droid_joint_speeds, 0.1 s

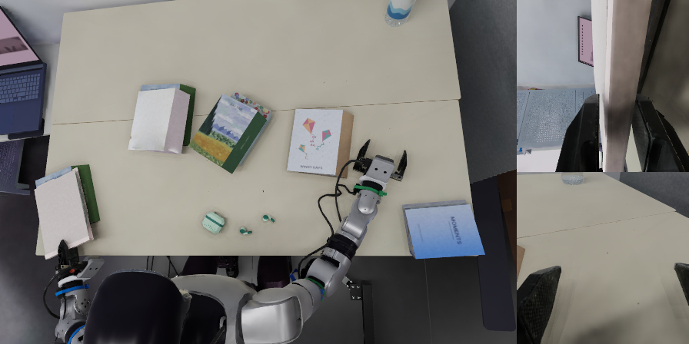R joints -17 -25 -27 35 15 -3 8, 349 -409 35, 89 -40 -21, -39 -92 5, 82. L joints 28 34 44 37 55 -49 26, 119 450 41, 92 36 -15, -10 -14 -98, 19. Camera 134 -206 870, 19 14 -97, -1 -99 -15

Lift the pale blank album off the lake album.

[0.00, 0.00, 0.00, 0.00, 0.00, 0.00, 0.00, 0.00, 0.07, -0.03, 0.06, -0.12, -0.11, -0.06, -0.01, 1.00]
